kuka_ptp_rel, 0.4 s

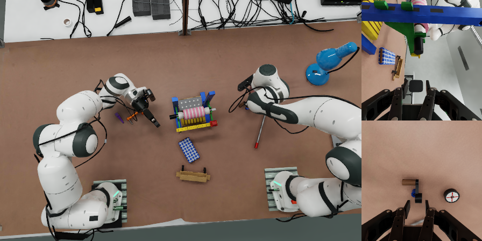R joints 16 20 5 -124 -5 130 -9, 466 -364 66, -21 -13 -97, 56 -83 -1, 38. L joints -4 50 -10 -95 -51 69 57, 370 190 167, -80 -60 6, 4 3 100, 45. Camera 237 72 1203, 14 -1 -99, -7 -100 0

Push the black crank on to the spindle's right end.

R: PTP_REL {A1 0.07, A2 1.13, A3 -0.23, A4 -0.45, A5 -0.18, A6 1.58, A7 0.08}
R: GRIP(38.3)
L: GRIP(45.1)
